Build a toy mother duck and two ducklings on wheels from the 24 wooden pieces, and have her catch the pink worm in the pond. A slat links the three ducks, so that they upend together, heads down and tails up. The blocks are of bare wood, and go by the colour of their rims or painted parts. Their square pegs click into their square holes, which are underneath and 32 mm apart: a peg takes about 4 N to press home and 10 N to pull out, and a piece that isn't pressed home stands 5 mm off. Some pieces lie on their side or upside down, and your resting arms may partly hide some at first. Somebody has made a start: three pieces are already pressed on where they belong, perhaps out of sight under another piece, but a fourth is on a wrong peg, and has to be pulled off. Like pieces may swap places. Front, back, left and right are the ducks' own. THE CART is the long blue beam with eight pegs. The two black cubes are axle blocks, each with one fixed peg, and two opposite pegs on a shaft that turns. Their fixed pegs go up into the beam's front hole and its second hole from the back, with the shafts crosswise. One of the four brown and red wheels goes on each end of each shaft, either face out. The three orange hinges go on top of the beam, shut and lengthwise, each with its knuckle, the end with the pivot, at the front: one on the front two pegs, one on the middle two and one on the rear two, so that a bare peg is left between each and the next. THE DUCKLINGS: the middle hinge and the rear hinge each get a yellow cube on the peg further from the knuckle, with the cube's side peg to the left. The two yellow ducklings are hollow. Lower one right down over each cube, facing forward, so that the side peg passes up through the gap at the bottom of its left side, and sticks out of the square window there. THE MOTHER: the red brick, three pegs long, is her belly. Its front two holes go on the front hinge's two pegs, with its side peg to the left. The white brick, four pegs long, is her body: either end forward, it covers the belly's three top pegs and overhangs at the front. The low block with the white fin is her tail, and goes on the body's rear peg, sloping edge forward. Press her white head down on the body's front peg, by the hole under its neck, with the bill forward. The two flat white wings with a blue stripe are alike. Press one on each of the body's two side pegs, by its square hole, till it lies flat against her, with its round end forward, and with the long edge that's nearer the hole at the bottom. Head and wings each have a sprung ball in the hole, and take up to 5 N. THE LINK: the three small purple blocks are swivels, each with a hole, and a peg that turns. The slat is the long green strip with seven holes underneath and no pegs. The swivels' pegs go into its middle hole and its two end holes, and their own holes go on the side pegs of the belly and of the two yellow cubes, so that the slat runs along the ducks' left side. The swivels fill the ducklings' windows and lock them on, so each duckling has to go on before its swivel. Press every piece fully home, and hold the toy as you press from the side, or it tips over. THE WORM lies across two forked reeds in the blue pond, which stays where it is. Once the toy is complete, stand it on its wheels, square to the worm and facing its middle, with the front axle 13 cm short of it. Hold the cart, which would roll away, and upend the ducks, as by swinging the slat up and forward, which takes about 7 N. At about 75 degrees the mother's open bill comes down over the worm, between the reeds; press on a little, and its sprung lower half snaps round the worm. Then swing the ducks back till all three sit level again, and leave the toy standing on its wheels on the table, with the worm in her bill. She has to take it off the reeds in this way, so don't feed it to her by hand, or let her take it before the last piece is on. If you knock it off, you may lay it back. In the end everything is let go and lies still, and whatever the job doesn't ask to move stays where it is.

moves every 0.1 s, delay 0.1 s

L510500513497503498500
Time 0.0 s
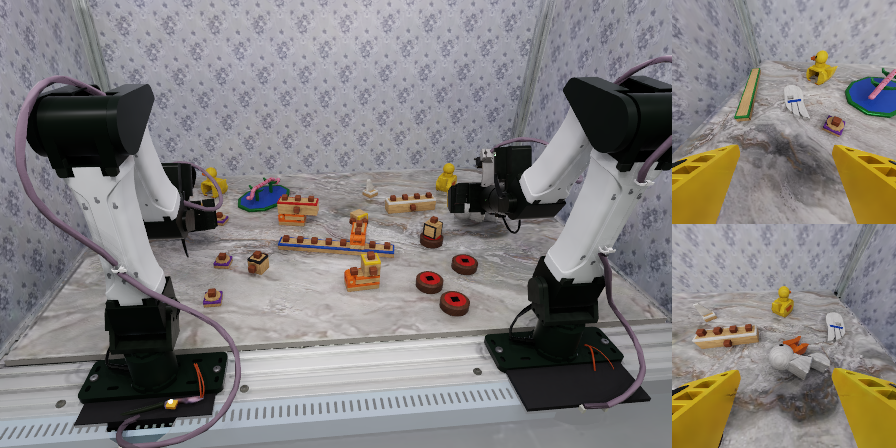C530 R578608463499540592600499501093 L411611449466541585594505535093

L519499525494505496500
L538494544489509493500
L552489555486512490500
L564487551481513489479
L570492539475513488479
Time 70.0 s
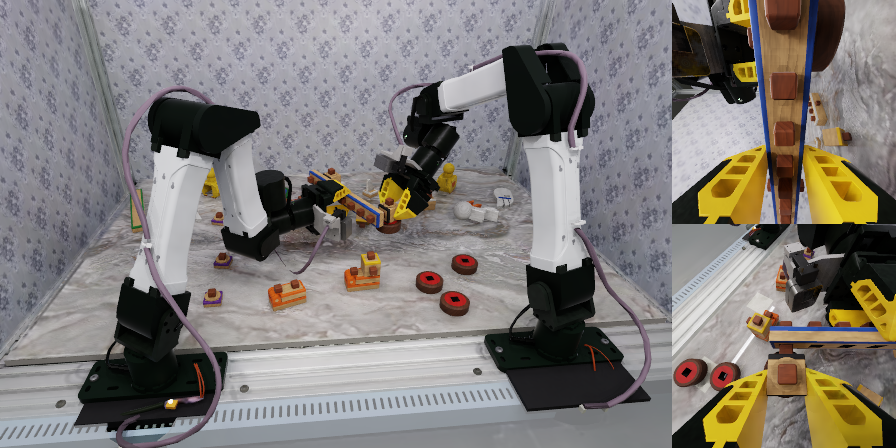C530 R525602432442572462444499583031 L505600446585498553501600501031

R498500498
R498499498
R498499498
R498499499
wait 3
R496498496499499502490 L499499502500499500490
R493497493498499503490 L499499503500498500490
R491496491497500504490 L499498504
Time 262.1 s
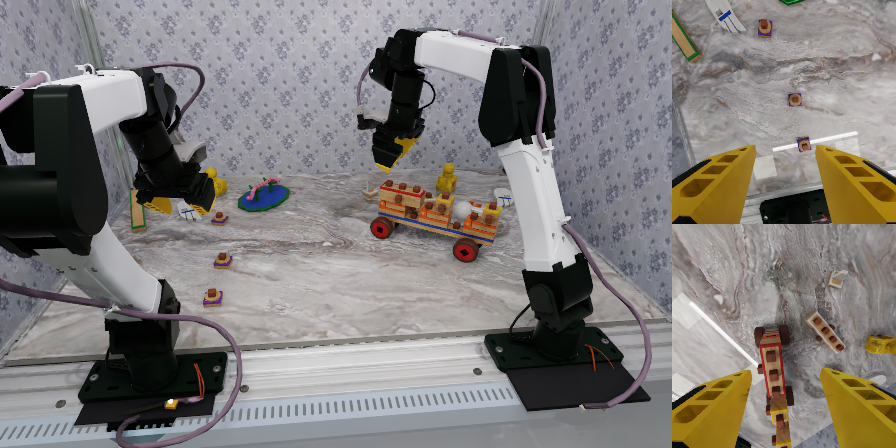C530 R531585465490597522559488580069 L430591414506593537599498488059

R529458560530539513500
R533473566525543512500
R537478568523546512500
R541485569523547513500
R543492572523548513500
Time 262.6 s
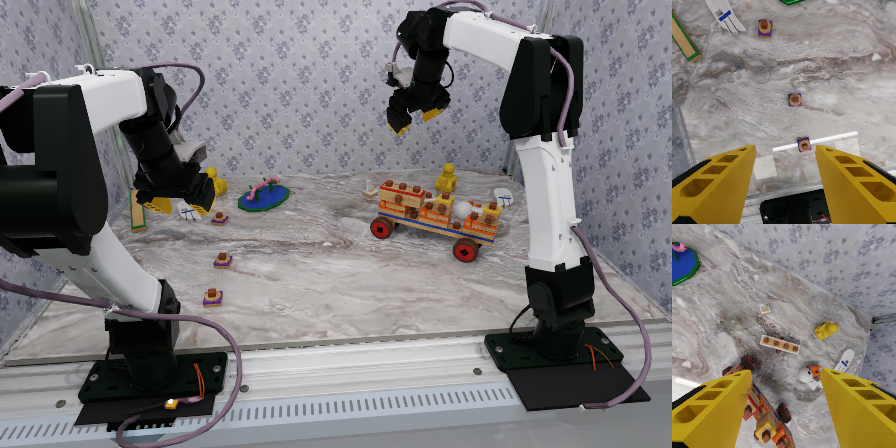C530 R543572484497584554590479537069 L430591414506593537599498488059

R547506570522548514500
R550512570522549514500
R549531563521545513500
R546544558520541511500
R537562544515533508500
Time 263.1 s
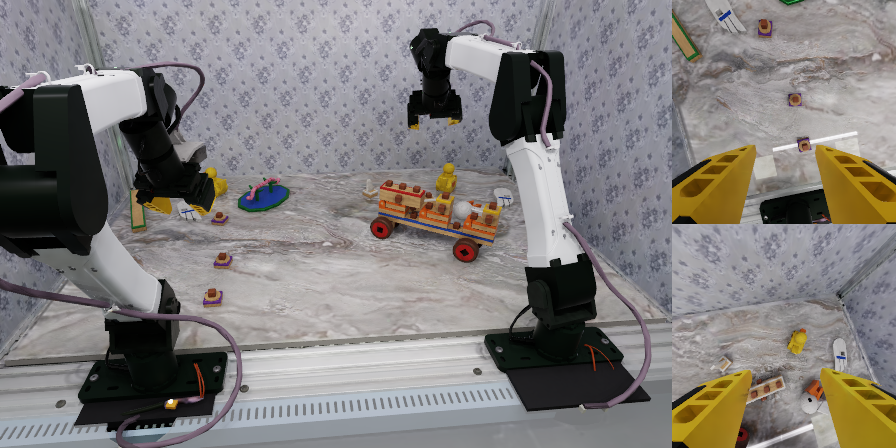C530 R561580505521575563597490479069 L430591414506593537599498488059

R529576534511526506500
R523576523508519504500
R520568518507516503500
R519548521509512502500
R518534524509509501500
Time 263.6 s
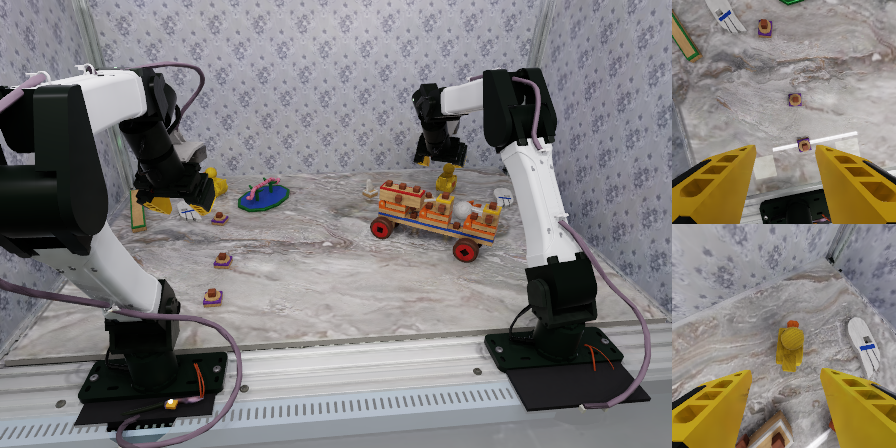C530 R570610511533575557589496454069 L430591414506593537599498488059

R515520520508506500500
R511512514506505499500
R507506510505504498500
R505506508504503498500
R505507507503503498500
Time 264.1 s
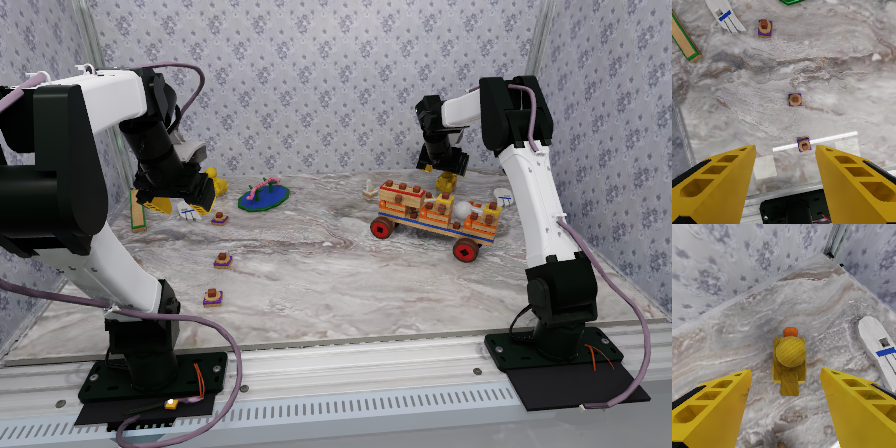C530 R573615515535573559586500450069 L430591414506593537599498488059

R505507506503502498500
R504508505502502498500
R503505503
R503503501
R502501500
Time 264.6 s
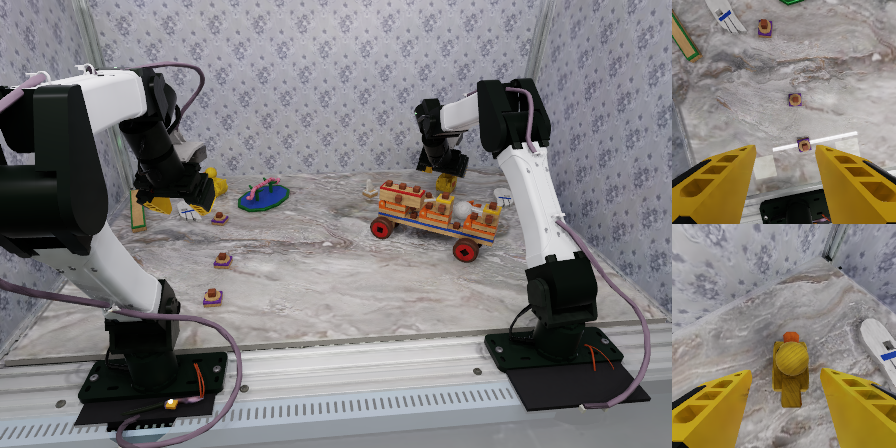C530 R574616517537571560585500448069 L430591414506593537599498488059

hold
hold
R501501499
hold
hold
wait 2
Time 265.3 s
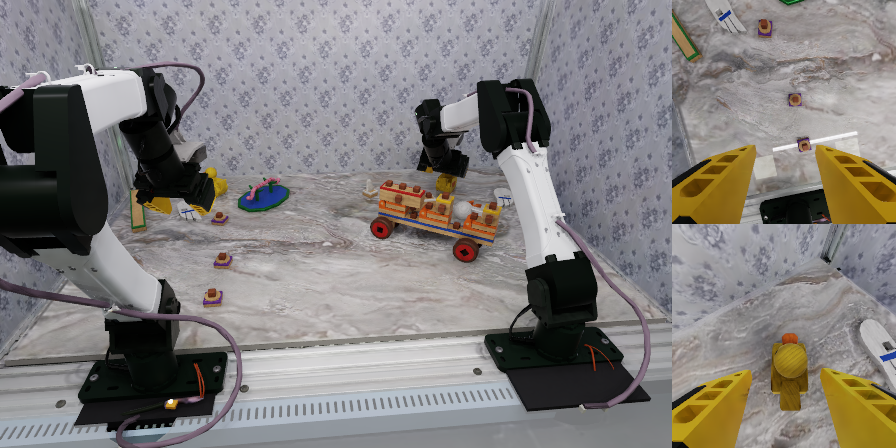C530 R574616517538570561585500448069 L430591414506593537599498488059

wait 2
R502505502
R504510506
R506514509
R507515513
R504507515502498501500
R501497517505497501500
R497489516506497501500
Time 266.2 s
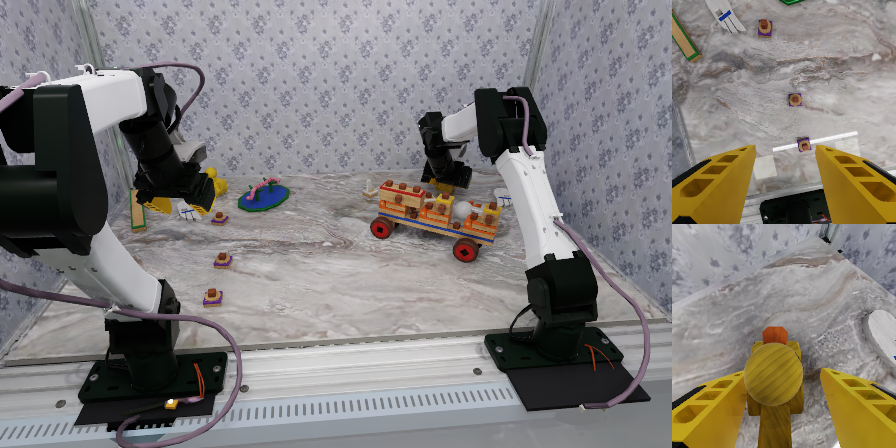C530 R578625517540573556584496446069 L430591414506593537599498488059

R494487515505496502500
R493488512504497502500
R493489511504497502500
R493491510503497501500
R494491509503497501500
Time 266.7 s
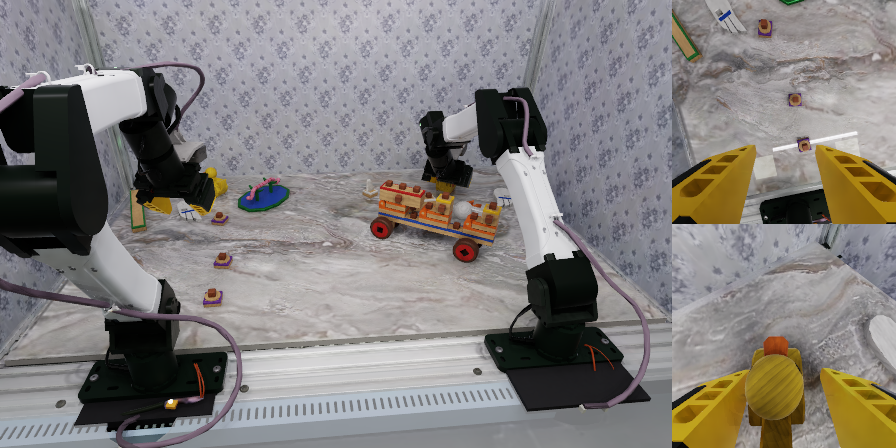C530 R579624518540571558584497446069 L430591414506593537599498488059

R494492508503497501500
R495495505502497501500
R496497503
R497497502
R498497501
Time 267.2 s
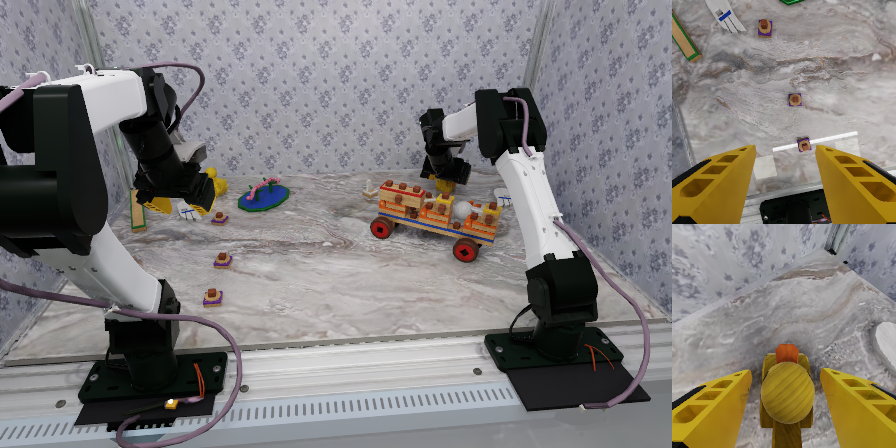C530 R578623521537570560585499448069 L430591414506593537599498488059

R499497501
R500497501
R500498500
hold
R500499500500501500460
R500499499500501500460
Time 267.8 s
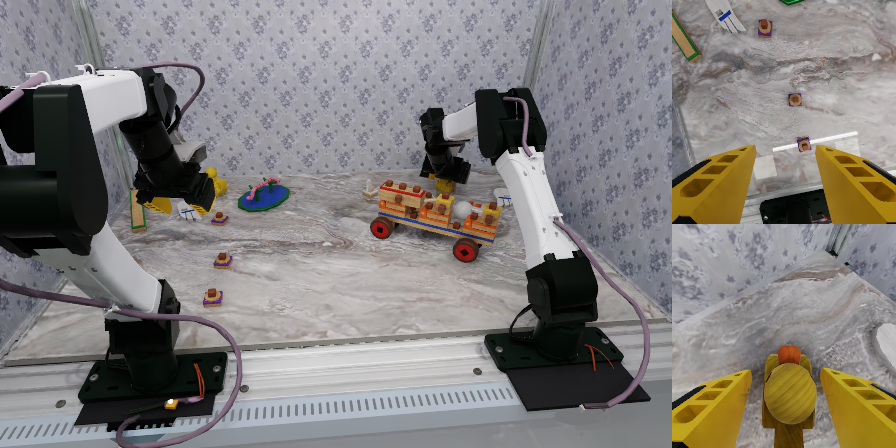C530 R577623521537570561586500448059 L430591414506593537599498488059

R501499499500501500460
R501500499500501500460
R501500499500501500460
R501500499499501500460
hold
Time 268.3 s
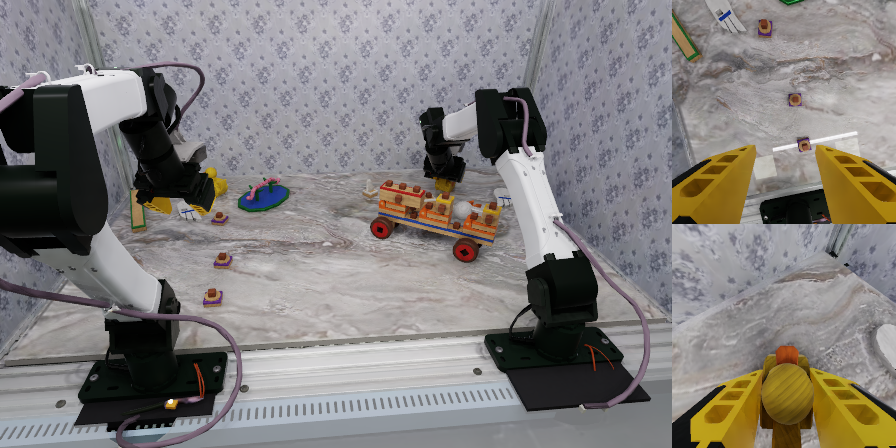C530 R577622521537570561586500448042 L430591414506593537599498488059

hold
R501502498
R501504497
R501503497
R501503498
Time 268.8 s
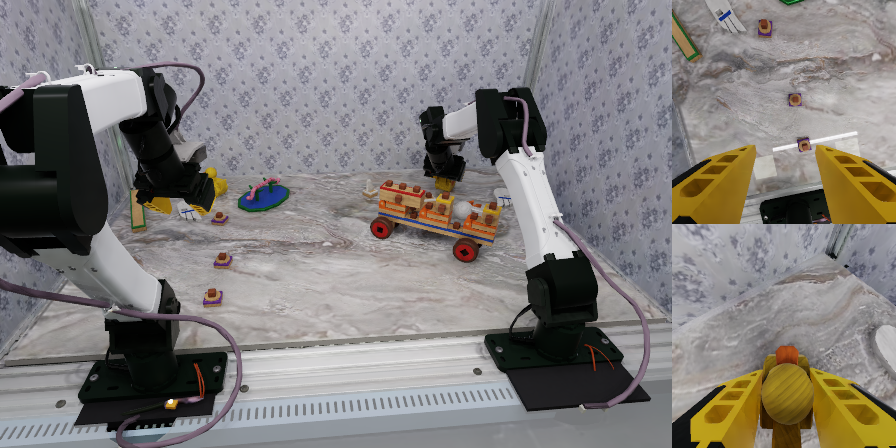C530 R577622521537570561585500448042 L430591414506593537599498488059

R501502499
hold
hold
hold
R499487500500499500490
R498471500499497501490
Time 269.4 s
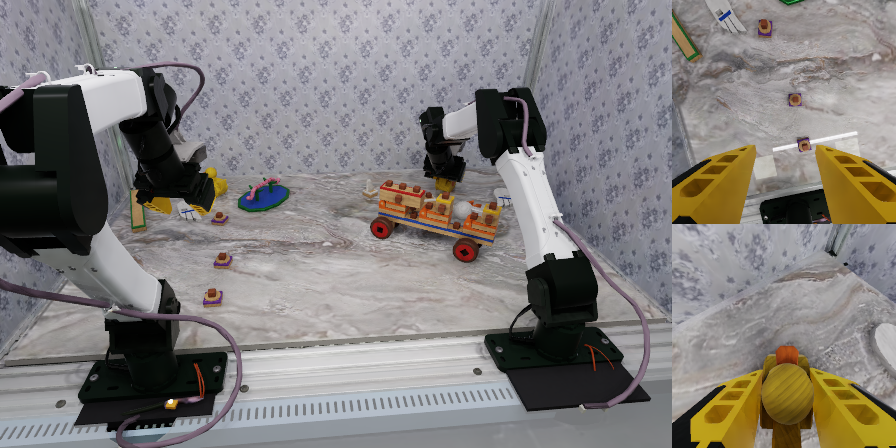C530 R577622521537571560585500448042 L430591414506593537599498488059

R484451496496485505490
R470435492493473510490
R458425481492461514490
R452410474494454517490
R458401461497450516490
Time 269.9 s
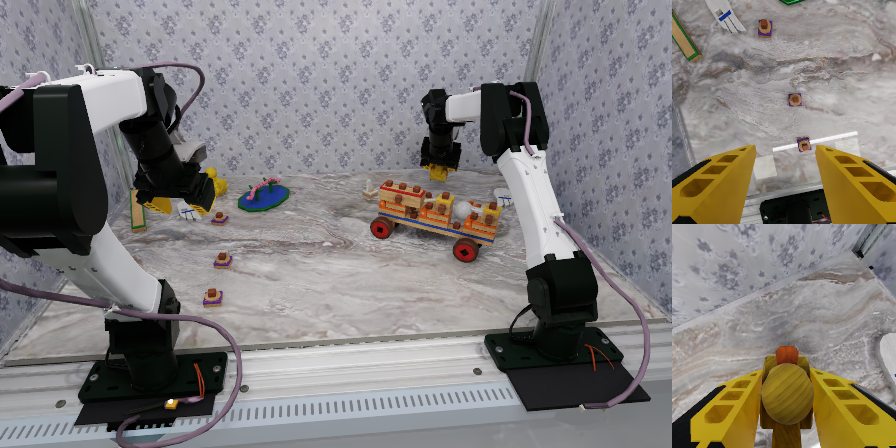C530 R570612519518579559594503467042 L430591414506593537599498488059

R463401451499448515490
R481412435500447509490
R496422425501447505490
R514438417502451499490
R526455412502455495490
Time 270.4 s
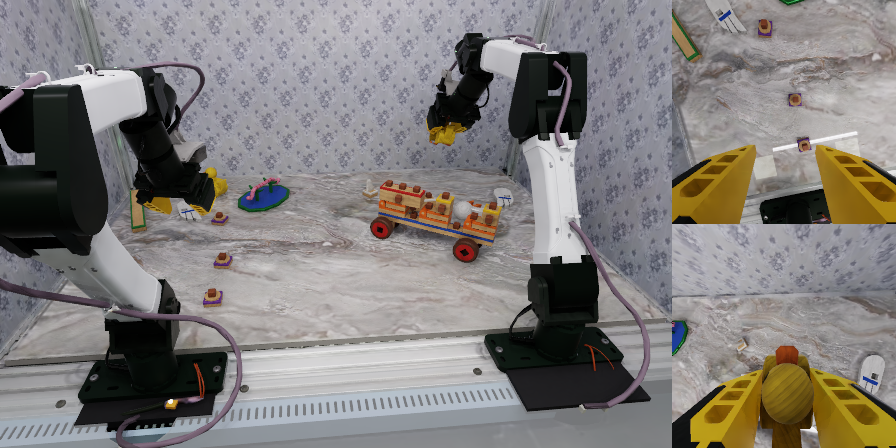C530 R566581503477581555597514519042 L430591414506593537599498488059

R530474407502458493490
R530484407502459492490
R519493403505459495490
R510497402508459498490
R490509402511460505490
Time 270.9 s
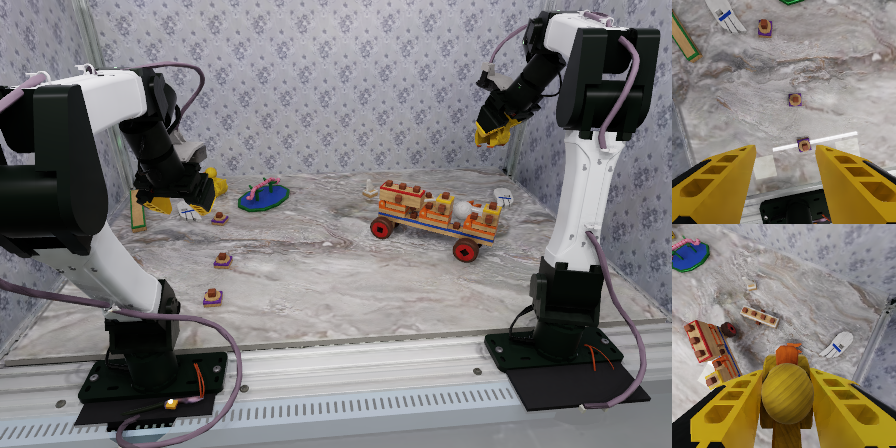C530 R584575471466585541583506556042 L430591414506593537599498488059

R476516407515461511490
R465522421517466515490
R462523435519471517490
R467519459519479515490
R474517477518485512490
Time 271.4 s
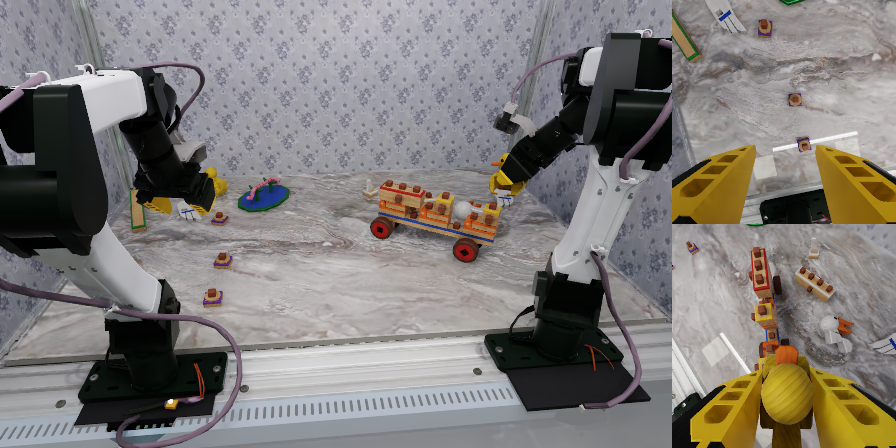C530 R580587438446578530558509581042 L430591414506593537599498488059

R482505492516490509490
R487496498513493508490
R489491499511495506490
R490492497509496506490
R489492495507497506490
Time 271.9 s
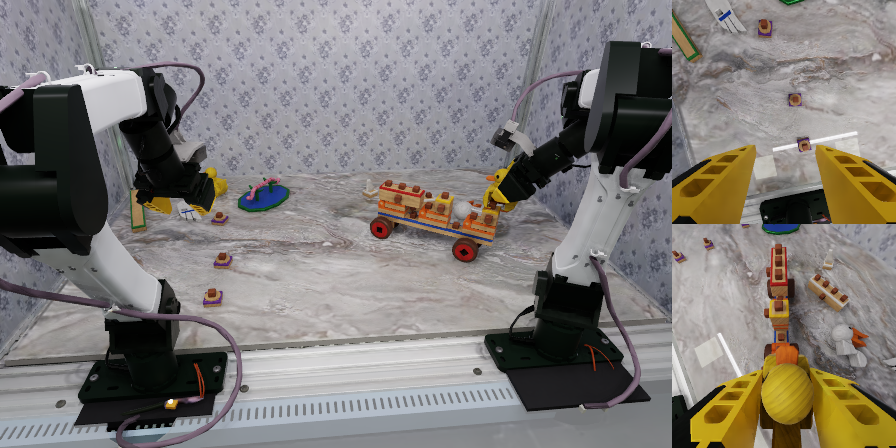C530 R578592435440573533551503586042 L430591414506593537599498488059

R488493494506497507490
R490492495505498506490
R492493497504498505490
R495495499502499504490
R497498499
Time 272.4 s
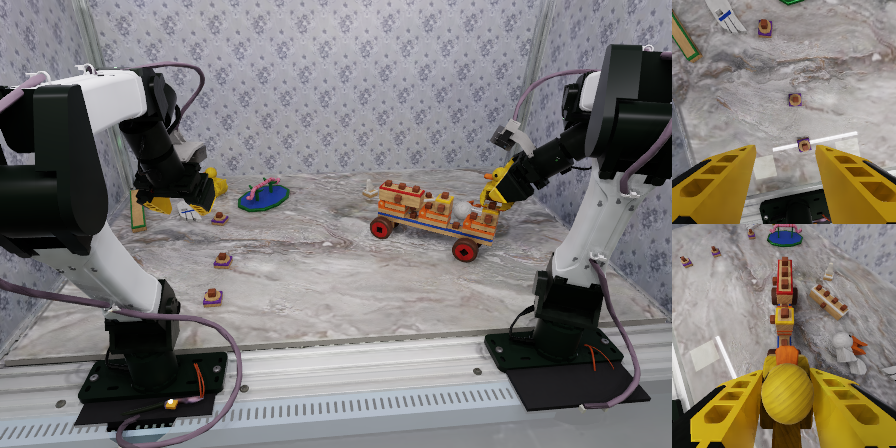C530 R575590434437569535548500588042 L430591414506593537599498488059

hold
hold
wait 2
R500503500
R499506500499500499490
R499505501
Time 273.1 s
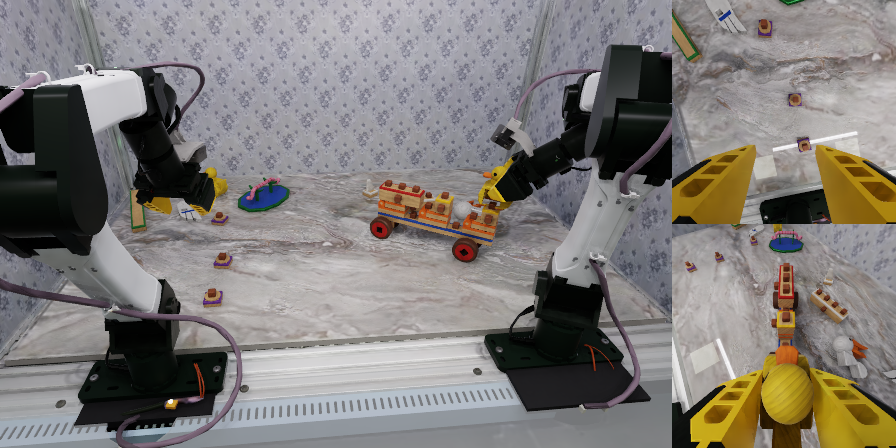C530 R575590434435567535548500588042 L430591414506593537599498488059

R500504502
R501501502
R501501502
R501501502
R500501502
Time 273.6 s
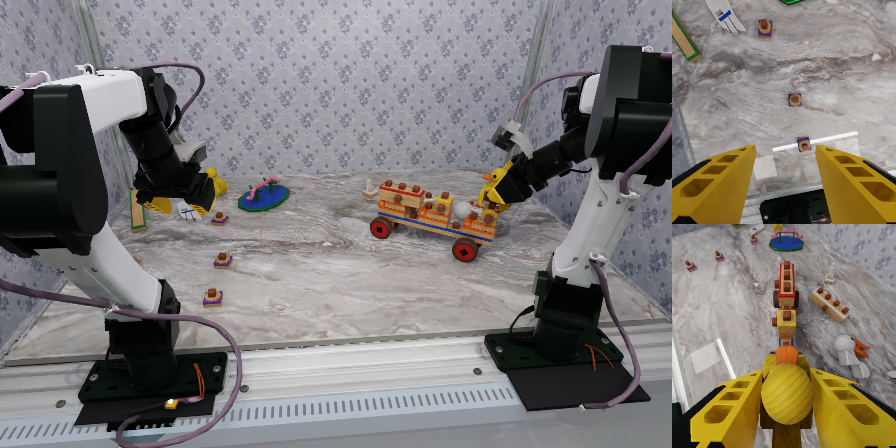C530 R575591434435567535548500588042 L430591414506593537599498488059

R501502502
R501502501
hold
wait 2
R500504500497500500490
R500507501496500500490
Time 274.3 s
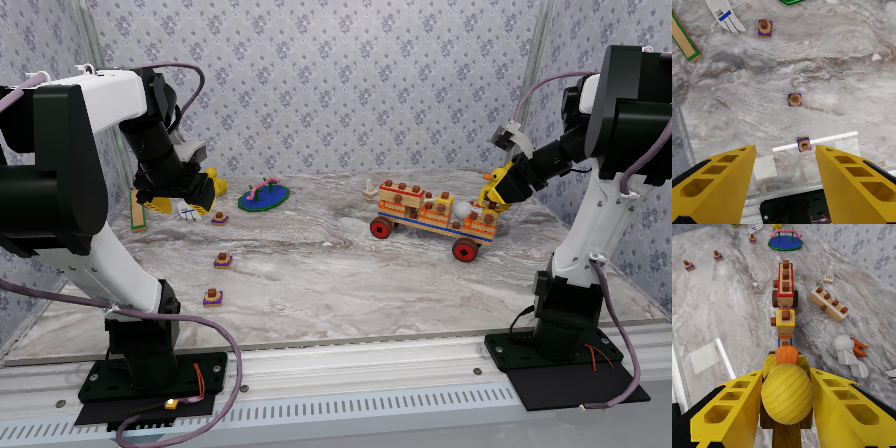C530 R575591434435568535548500588042 L430591414506593537599498488059

R501510501495500501490
R501510502495500501490
R501507501496500501490
R501504501
R501503501
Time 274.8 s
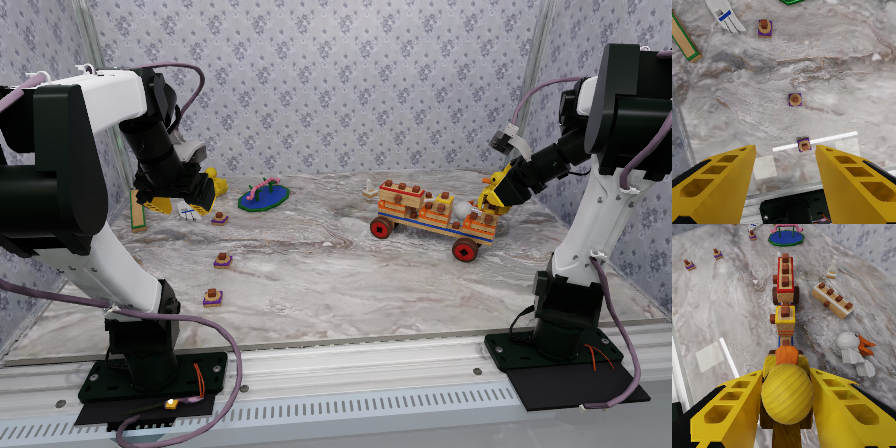C530 R575593435435569533548504587042 L430591414506593537599498488059

R500502501
R500502501
hold
hold
hold
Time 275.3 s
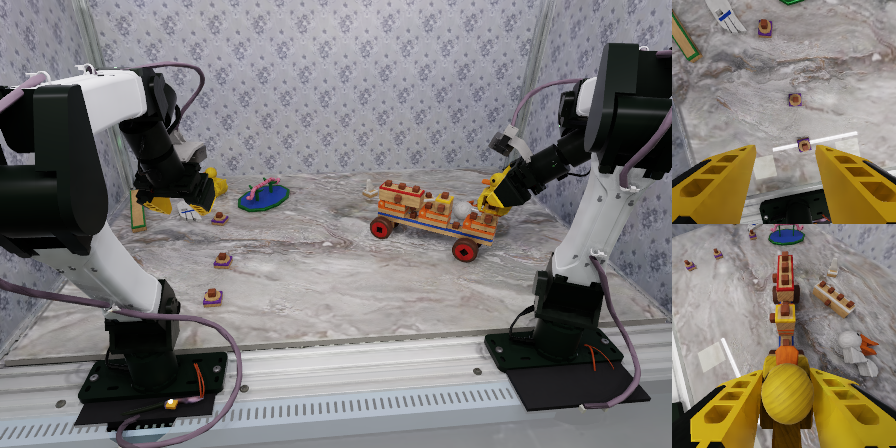C530 R575594435435569532548505587042 L430591414506593537599498488059

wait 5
R501505499
R501512498501500498490
R501512498
R501516497
R500517497
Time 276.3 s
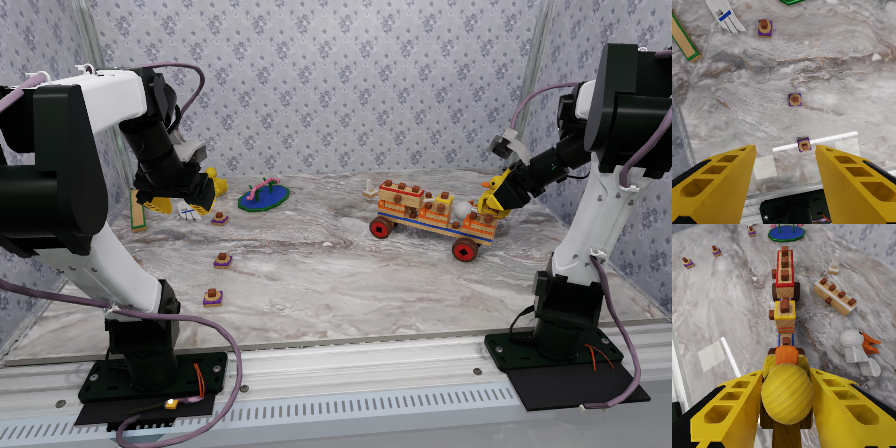C530 R575595435435569532549505587042 L430591414506593537599498488059

R500518496501500498490
R500514496
R500512497
R500511497
R499513496501500498490
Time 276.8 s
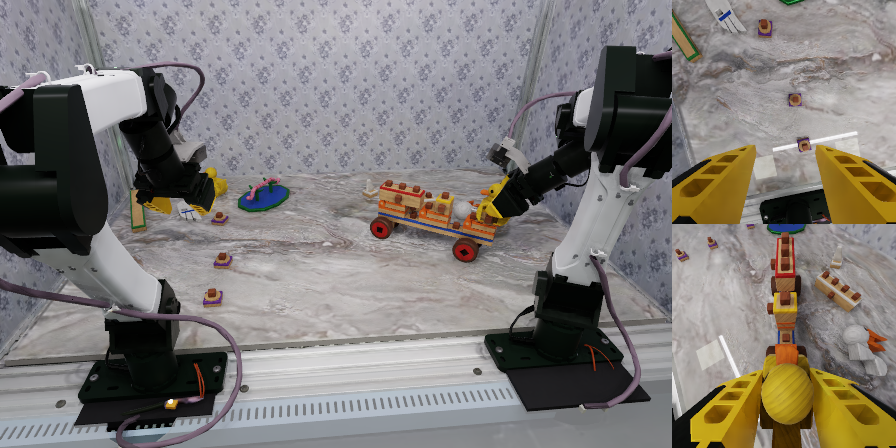C530 R575599434436570532548504587042 L430591414506593537599498488059

R499514496
R499512496
R500510495
R500510495
R500510494
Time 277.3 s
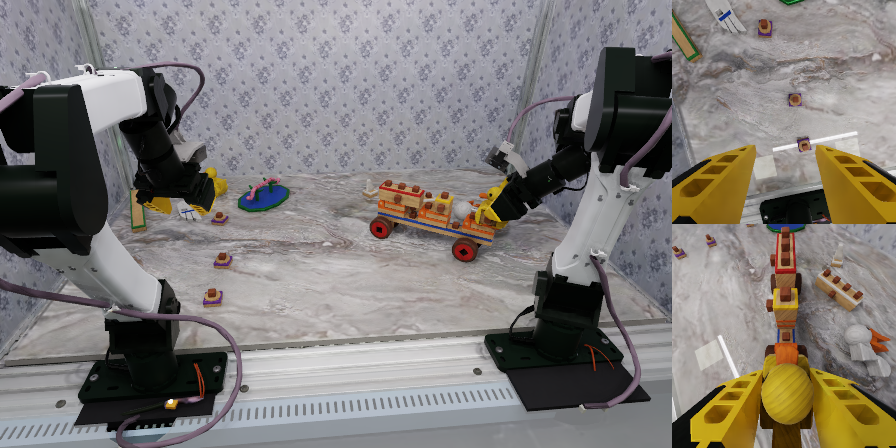C530 R575601434436570532548503587042 L430591414506593537599498488059

R500510494
R501510494
R501510495
R502510494498500497490
R502510494498500497490
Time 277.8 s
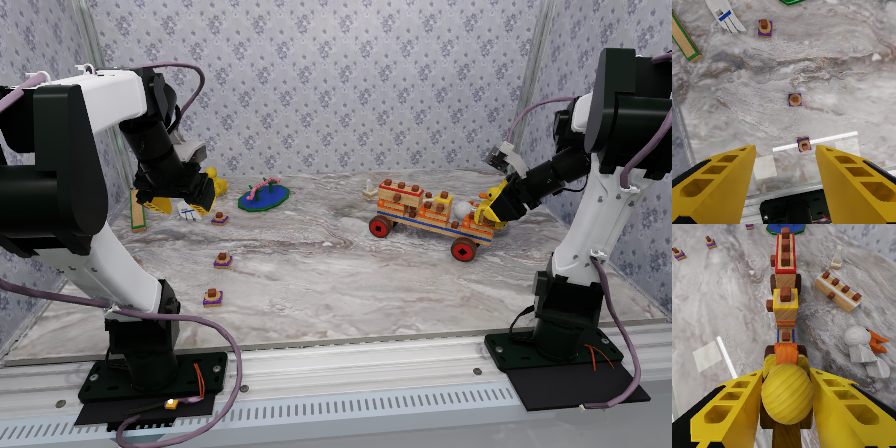C530 R575601434436569534549503587042 L430591414506593537599498488059

R502510494498500497490
R502510494498500497490
R501507496498500498490
R501503498499500499490
R501502499
R500500500500500500490
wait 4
R501500501500500499528 L495495515500495502500
R501501501500500499528 L490491529500490504500
R501501500500500499526 L483485555502482508511
R500501498 L478480572505476510511
L476482584508472512506
L474485587510469513500
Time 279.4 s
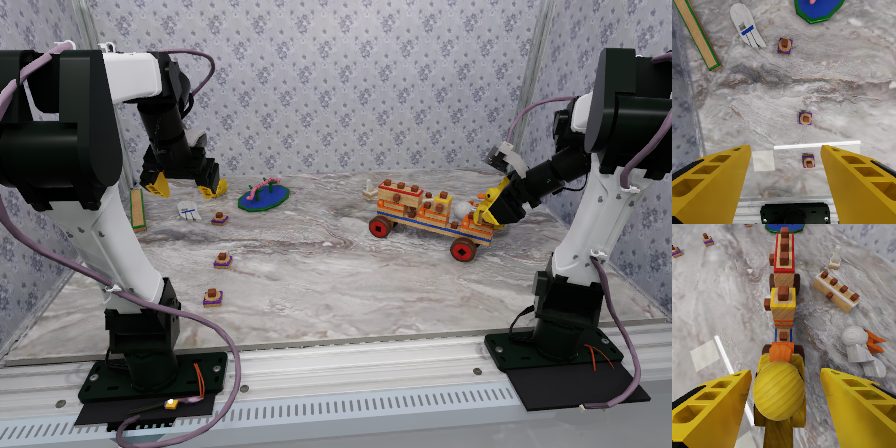C530 R575601435437569534549501587069 L426588430494594534600505502070

R503495496 L477492587513468513500
R508490494 L478496587514467513500
R511479493498500501500 L482503586517467513500
R513470493498501500500 L484507587519467514500
R508458493495502499500 L488515583522466514500
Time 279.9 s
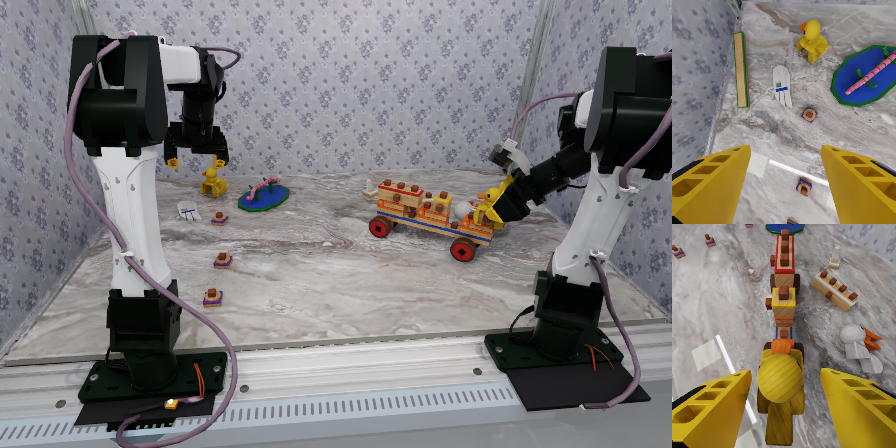C530 R576600434437570534549502587069 L421588462471588537593517534070

R502452490491503499500 L491520581524466514500
R495451484483510494500 L495529575528466514500
R490455478476517491500 L498535571530466514500
R487472473473524488500 L501539558531468513500
R492483473475530486500 L502539548532471513500
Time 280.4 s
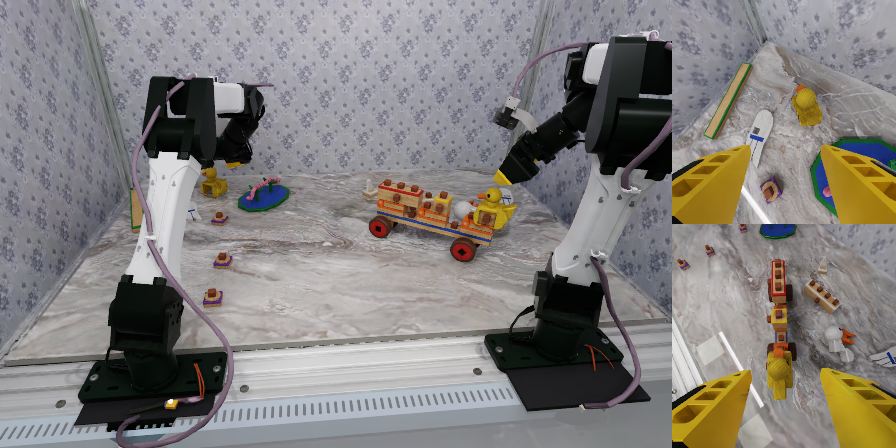C530 R577581435446578531555505584069 L421604496442570542568515571070

R500495477479534486500 L494530531526477511500
R506499484485536486500 L487519523521483508500
R509501491491536487500 L485504514515488506500
R509502495496535488500 L488495509511492505500
R510511498500533490500 L490494504507494504500
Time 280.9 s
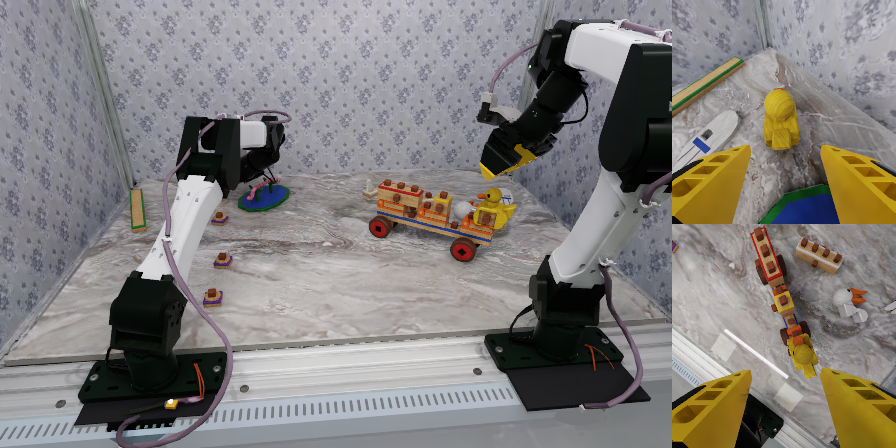C530 R573579427469591525579510560069 L423616507429555543552501585070

R510519502503530491500 L491499502504495504500
R511523506505525493500 L491501501503496504500
R510521510508520495500 L491502500502496504500
R509516512509516496500 L492505499501497503500
R506513512510513497500 L494506498
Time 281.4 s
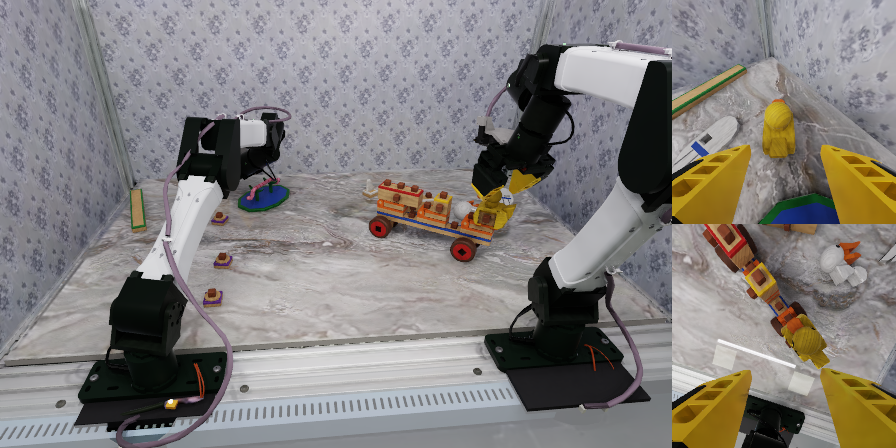C530 R574589424485595527593505537069 L422614508426551544550498587070

R505504513510509498500 L496505499
R505498512509507498500 L498504499
R505494512508505499500 L500503499
R504494510508503499500 L500502499
R504494509507503499500
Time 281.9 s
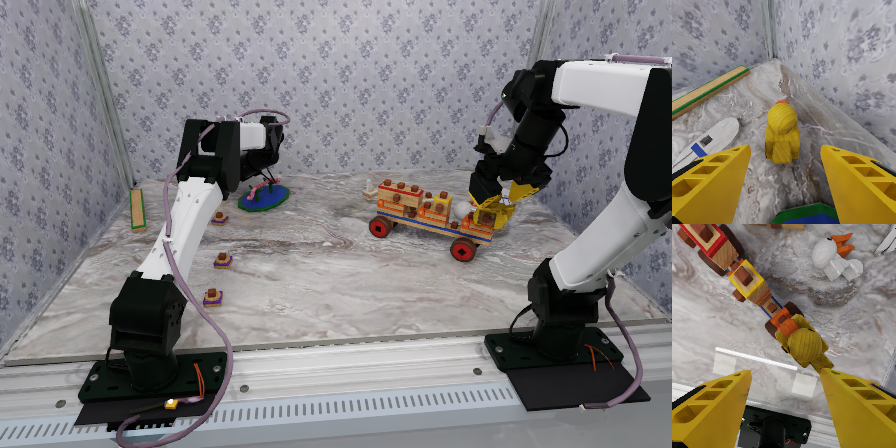C530 R574592424487595530595503530069 L420615508424550543548498588070

R504495508507503499500
R504496506505502499500 L501502499
R503498504503502499500
R502499503
hold
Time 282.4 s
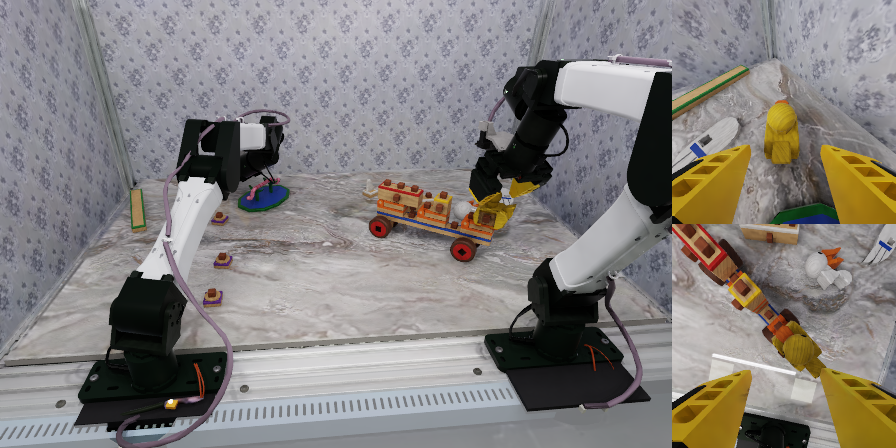C530 R574591426489593536596501529069 L420615508424550543548498588070

hold
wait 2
L495504501
L490508504
L485511506499500500500
L482512509
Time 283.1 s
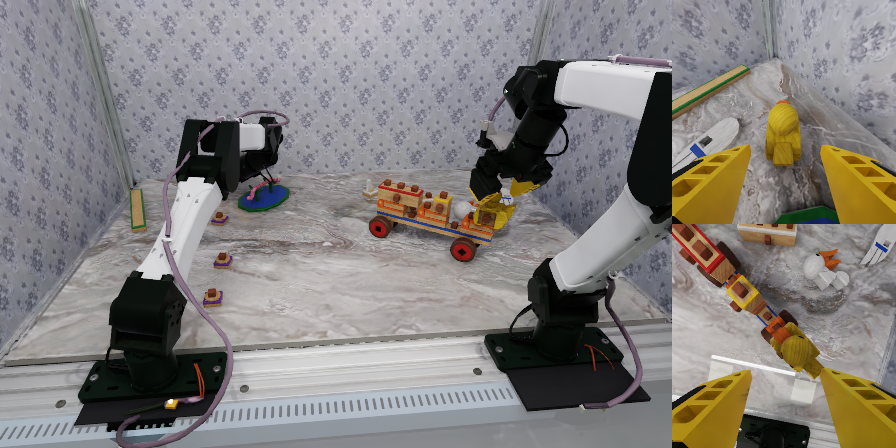C530 R575591427489593536596500528069 L419616508424550542548498588070

L485512509
L490508511500501499500
L497500511
L502495510502502499500
L503494506
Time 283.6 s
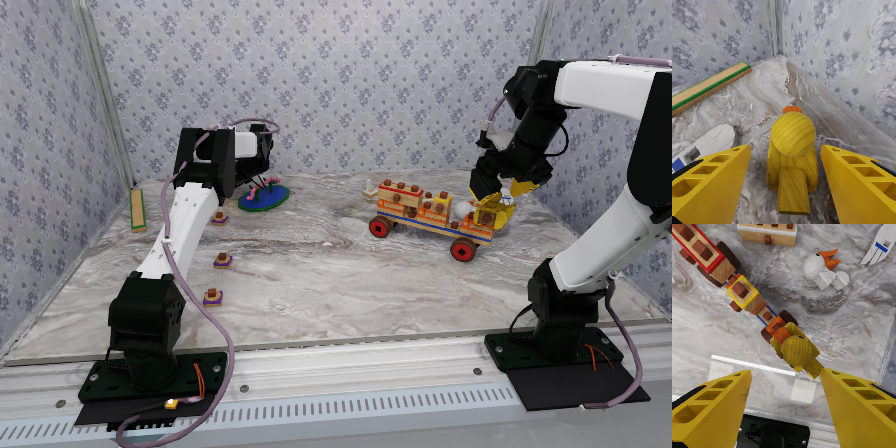C530 R575591427489593536596500528069 L413621510423550539545500589070

L503494506
L503495505
L503497504
L502499503
L502500502
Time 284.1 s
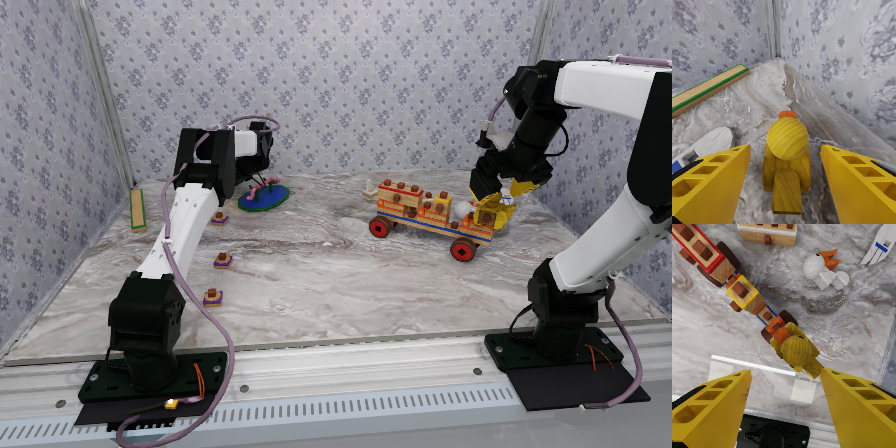C530 R575591427489593536596500528069 L413620511423549541546499589070

hold
hold
hold
L501500500500501500460
L500500500500500500460
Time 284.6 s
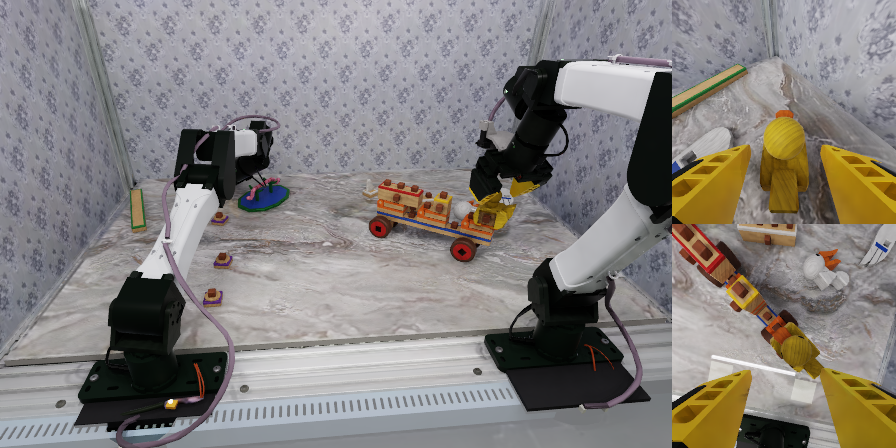C530 R575591427489593536596500528069 L413620511424550541547499588061

L500500500500500500460
L500500500500500500460
L500500500500500500460
L500500500500500500460
hold
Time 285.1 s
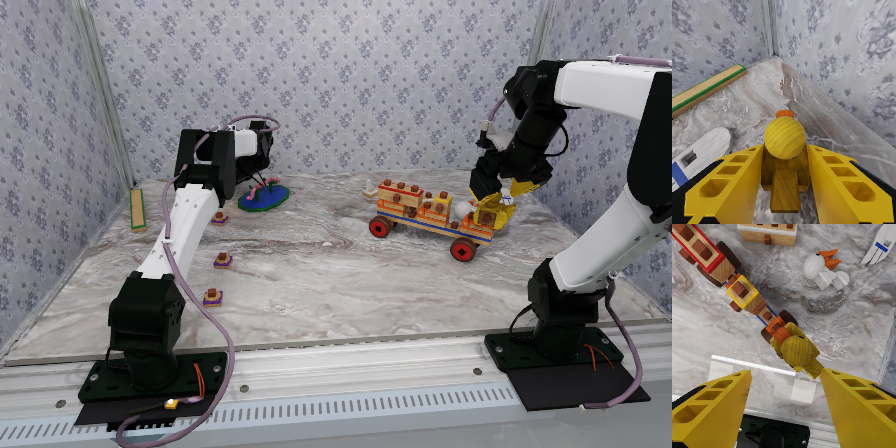C530 R575591427489593536596500528069 L413620511424550541548500588042

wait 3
R507494501500504500500 L503485500503500500490
R514489503500507500500 L505470500505501500490
R525480505500514500500 L527456497505505500490
R533472506501518500500 L549442494505510500490
R537472504500521500500 L571432490506514500490
R538477500499521500500 L586425487507517499490
R533485496498519500500 L587426481507518499490
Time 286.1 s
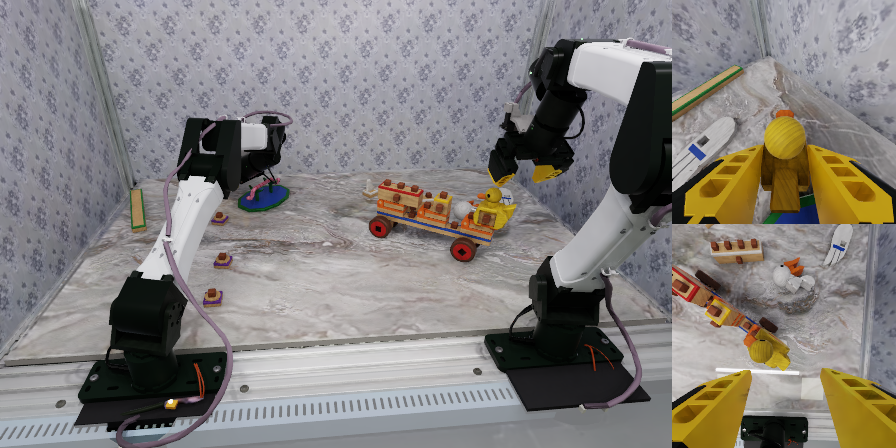C530 R586583430496592539600500508069 L426613508428551547555501583042

R528489493498517500500 L579432475506517499490
R522491493498514500500 L571443467504516499490
R520491495499512499500 L569448463504516499490
R514493496499508499500 L568456457504517499490
R508495497500505499500 L570460453504519498490
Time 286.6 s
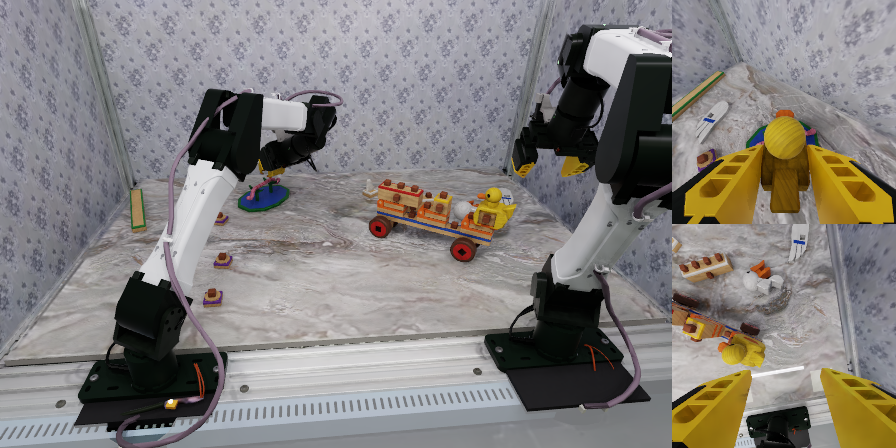C530 R595580429504593538599501488069 L459599497441551563574502567042

R503496498 L568468448505519497490
R502496498 L566473447507519495490
R502496498 L559483443507519495490
R502496498 L554490441507519494490
R502496499 L546498438507519493490
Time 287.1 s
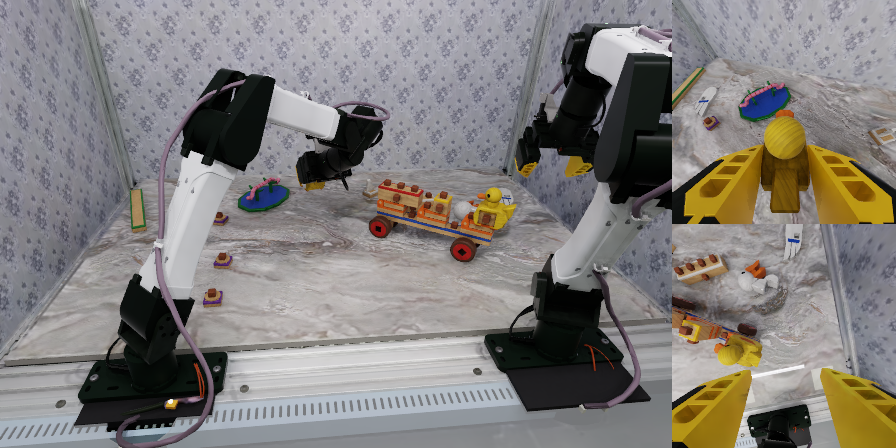C530 R596580429505593537599501486069 L485599473459553574589507544042

R502496500 L541502437508519492490
R501497500 L532506435508519491490
L527507435508518490490
L519505443508516489490
L515503451508514488490
